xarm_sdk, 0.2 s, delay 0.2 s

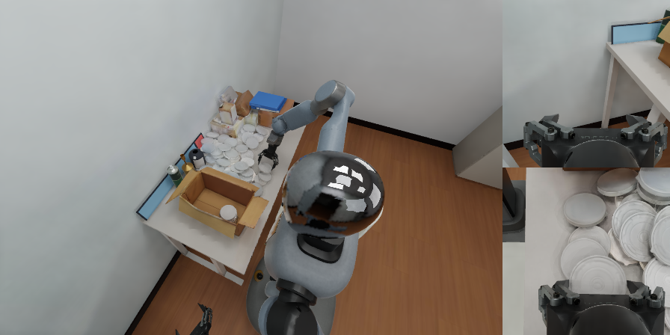R 306 -494 47, 11 35 -93, 99 -13 7, 87. L 306 318 113, 78 -23 -57, -28 -96 1, 103. Camera 78 240 1071, 24 -55 -80, -92 -40 0
right.set_servo_cartesian([305.8, -493.8, 46.6, 175.6, -21.1, 84.1])
right.set_gripper_position(715)
left.set_servo_cartesian([305.7, 318.1, 112.8, 179.2, -54.9, -15.7])
left.set_gripper_position(850)

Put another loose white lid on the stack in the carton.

right.set_servo_cartesian([399.0, -369.9, 162.8, 172.5, -19.0, 90.9])
right.set_gripper_position(508)
